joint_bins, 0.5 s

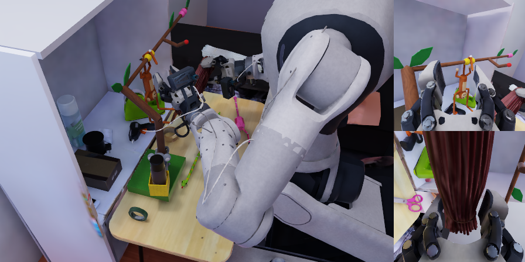R joints -115 -24 51 -129 -143 18 47, 348 -208 246, 96 17 -20, 21 -4 98, 63. L joints 65 -46 -9 -112 36 33 46, 392 41 396, 79 -50 37, -57 -81 13, 51. Camera 53 802 957, 22 -69 -69, -95 -30 0

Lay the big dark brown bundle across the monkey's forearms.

175 78 123 161 136 90 113 45 128 128 128 128 128 128 128 105
